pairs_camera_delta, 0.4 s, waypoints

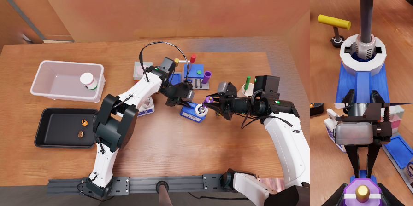R 201 -7 639, -79 -14 60, 40 -85 34, 27. L 148 4 740, 79 50 35, -40 86 -31, 14. Camera 801, -1 -35 -94

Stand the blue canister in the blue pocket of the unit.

R: position x=-1 y=+2 z=+8 rotation rx=-0.4 ry=-0.9 rz=+0.9 grip=-27 | L: position x=+0 y=+0 z=+0 grip=-13
